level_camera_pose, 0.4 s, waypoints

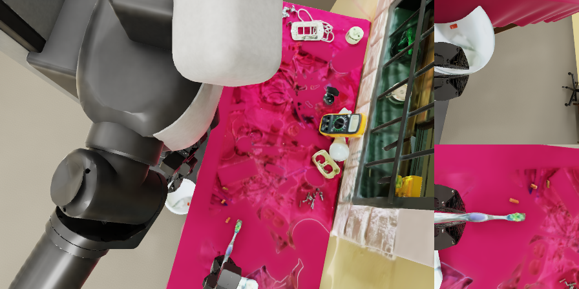R 27 930 -183, 17 90 41, 93 -1 -37, 12. L -173 1022 28, -44 64 -63, -82 0 57, 5. Camera 967, 0 98 18, 100 0 0
R507732204517590541593499463012 L457756257456564437418500557005

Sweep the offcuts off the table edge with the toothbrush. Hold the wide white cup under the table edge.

R506733205517589541593499463000 L457755257456564437418500557000
